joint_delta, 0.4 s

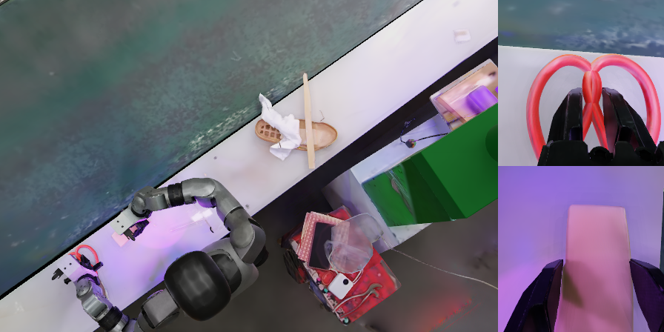R joints -75 -6 65 28 33 37 42, 249 142 27, -13 64 -75, 99 17 -3, 50. L joints 1 44 25 -15 -42 63 -6, 263 315 11, 68 3 -73, 5 -100 1, 14. Camera 9 -138 1468, 13 -9 -99, -59 -81 0

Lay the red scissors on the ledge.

R507515507539486466501480 L495498501502505497502486
